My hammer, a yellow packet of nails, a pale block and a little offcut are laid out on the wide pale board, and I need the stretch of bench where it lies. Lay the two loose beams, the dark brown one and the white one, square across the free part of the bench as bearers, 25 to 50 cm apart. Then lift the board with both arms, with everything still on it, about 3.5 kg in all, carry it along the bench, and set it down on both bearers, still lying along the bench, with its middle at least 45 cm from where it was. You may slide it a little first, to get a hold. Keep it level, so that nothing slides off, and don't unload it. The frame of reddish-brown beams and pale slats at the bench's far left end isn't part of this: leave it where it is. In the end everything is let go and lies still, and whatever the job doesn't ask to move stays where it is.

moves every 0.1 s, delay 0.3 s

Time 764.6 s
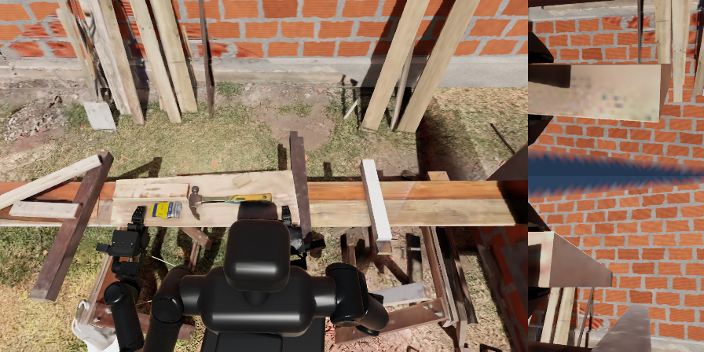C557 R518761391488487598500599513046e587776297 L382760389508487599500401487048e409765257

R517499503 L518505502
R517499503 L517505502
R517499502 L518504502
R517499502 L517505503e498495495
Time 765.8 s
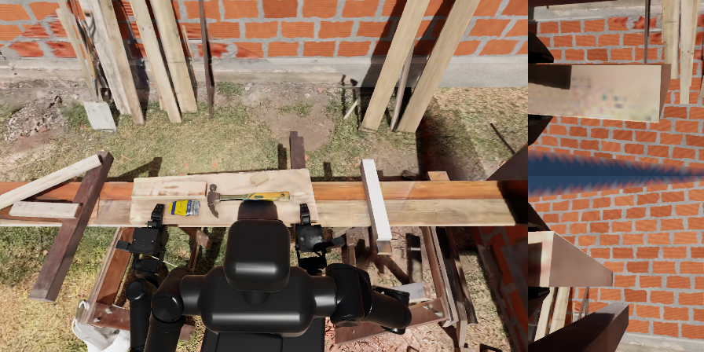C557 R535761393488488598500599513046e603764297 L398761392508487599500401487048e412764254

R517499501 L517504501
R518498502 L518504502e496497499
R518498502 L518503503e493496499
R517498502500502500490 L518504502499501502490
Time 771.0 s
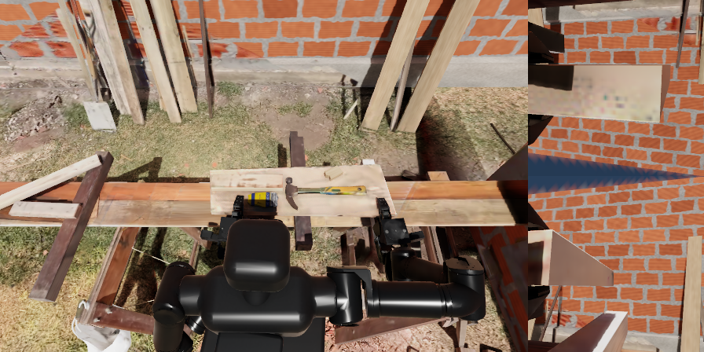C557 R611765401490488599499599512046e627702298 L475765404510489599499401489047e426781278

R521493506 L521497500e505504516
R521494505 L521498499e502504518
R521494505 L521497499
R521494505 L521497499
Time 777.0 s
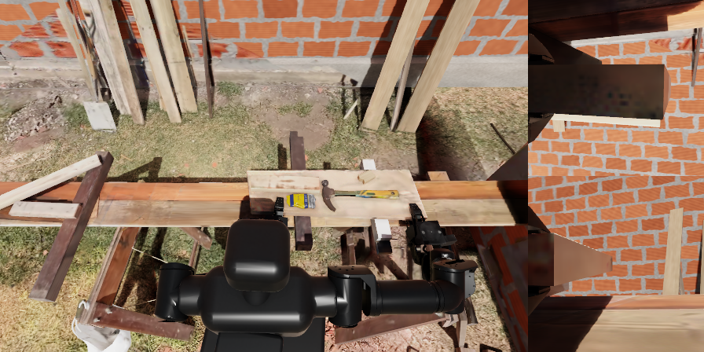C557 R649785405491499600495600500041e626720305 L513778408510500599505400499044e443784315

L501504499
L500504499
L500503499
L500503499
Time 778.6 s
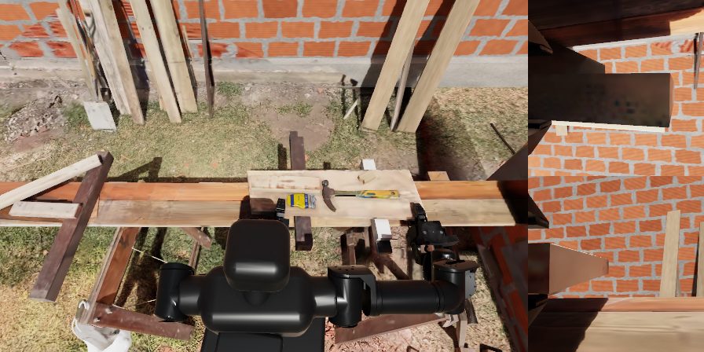C557 R650784405492499600495600501065e626719305 L514779407511502599506400501065e443784314

R498501500 L499498501
hold
R500500494500500500507 L499498495500500500508
R501499488500500500507 L498498489500500500508
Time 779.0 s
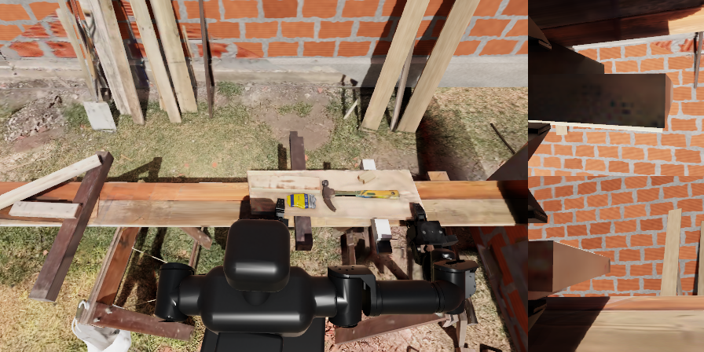C557 R650784405492499600495600500070e626719305 L513779407511501599506400500069e442784314

R502500484499500500506 L498500484500500499506
R502502483 L499501483
R502502483 L499500483
R502502483 L499500483
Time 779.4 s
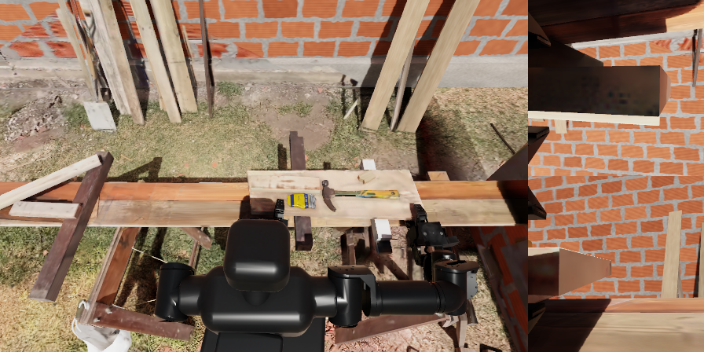C557 R650783403491499600495600501076e626718304 L513778405511500599506400500076e442784313

R502501483 L498501483
R501501483 L498501484
R500502489 L499501490
R500501490 L500500491
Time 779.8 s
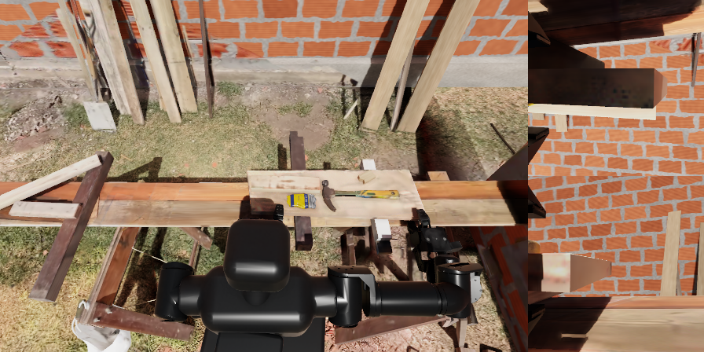C557 R651783397492499600495600501077e627715302 L512777399511500599506400500077e441784310

R501499488 L499498489
R502499487 L499499488e499501486
R501501489 L499499490e500501487
R500496490500500500510 L498495491499500500510
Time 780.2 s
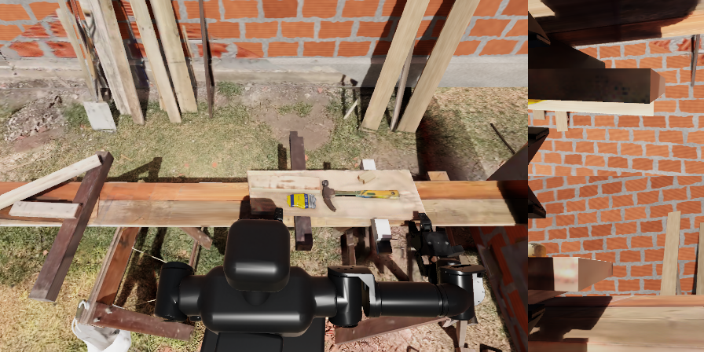C557 R651782393491499600495600501077e627713300 L511777395511500599506400500077e440785307

R500492490500500500510 L498491492499500500510
R501491491499500500508 L499491493500500500507
R501491492499500500510 L499490494500500500510
R500489493499500500508 L499489495499500500509
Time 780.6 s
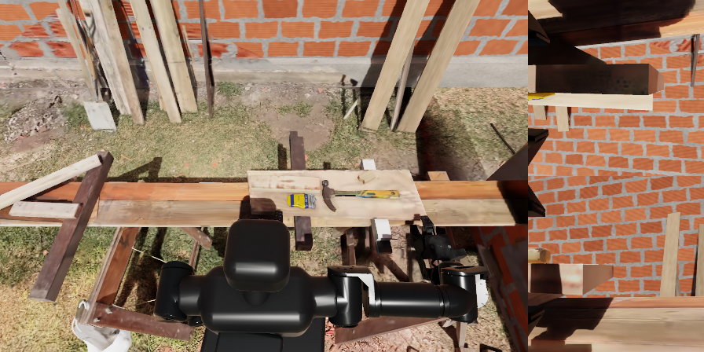C557 R651780389491499600495600501082e627711298 L511775391511501599506400500082e439785303

R500488494500500500506 L499487495500500500506
R500492496 L499492497
R499497499 L500498498
hold
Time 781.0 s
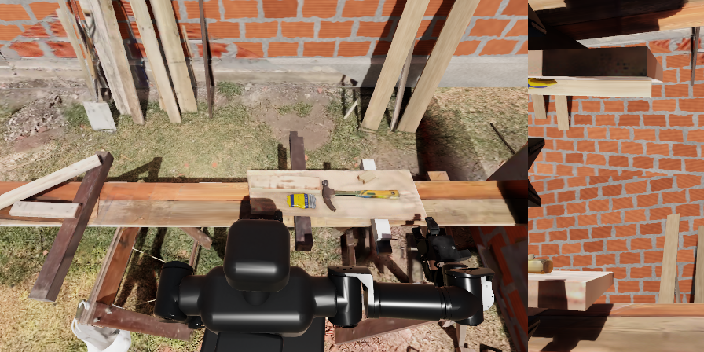C557 R652775386492499600495600500095e627706296 L510769389511501599506400500095e439785302

hold
hold
hold
hold
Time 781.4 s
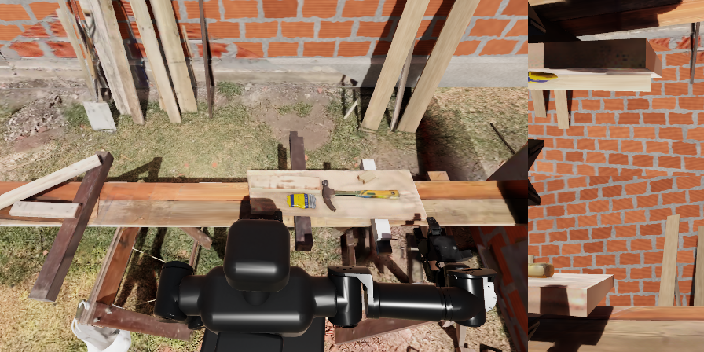C557 R652775386492499600495600500095e627705295 L510769388511500599506400500095e439785301

hold
hold
hold
hold
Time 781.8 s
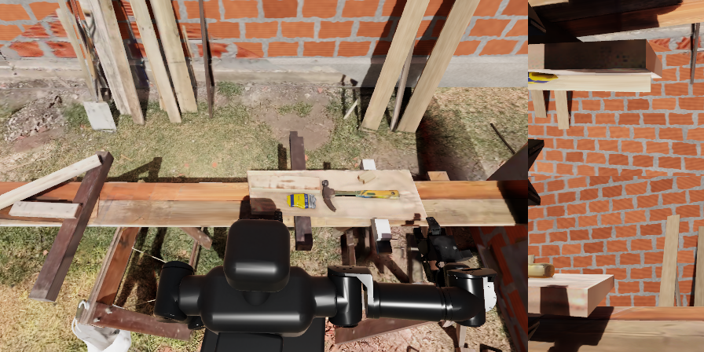C557 R652775386492499600495600501095e627705295 L510769388511501599506400500095e439785301

hold
hold
hold
hold
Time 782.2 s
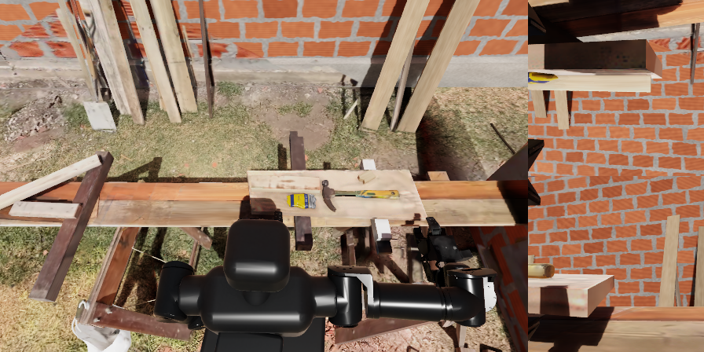C557 R652774386491499600495600501095e627705295 L510769388511501599506400500095e439785301

hold
hold
hold
hold
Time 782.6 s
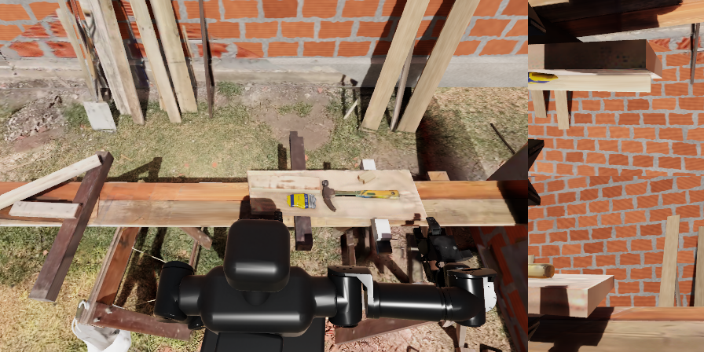C557 R652774386492499600495600501095e627705295 L510769388511501599506400500095e439785301

done
